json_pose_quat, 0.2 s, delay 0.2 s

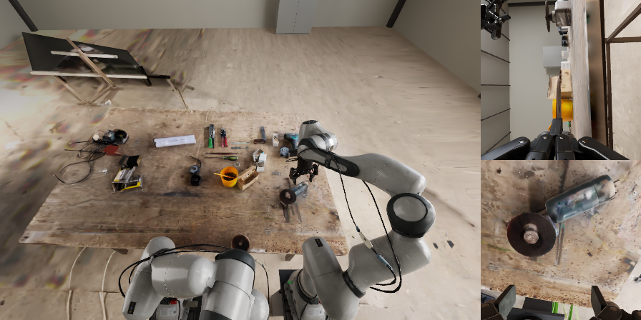R 462 -345 225, -34 -6 -94, 17 -99 0, 89. L 139 10 39, 98 -20 -1, -1 2 -100, 1. Camera -117 -15 1149, 63 1 -78, 0 -100 -1
{"right": {"position": [0.462, -0.345, 0.225], "rotation": [0.015, 0.981, 0.085, -0.174], "gripper": 0.089}, "left": {"position": [0.139, 0.010, 0.039], "rotation": [0.450, -0.445, 0.555, -0.540], "gripper": 0.001}}

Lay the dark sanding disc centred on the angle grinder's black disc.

{"right": {"position": [0.462, -0.345, 0.224], "gripper": 0.088}, "left": {"position": [0.177, -0.041, 0.100], "rotation": [0.433, -0.432, 0.561, -0.558], "gripper": 0.000}}
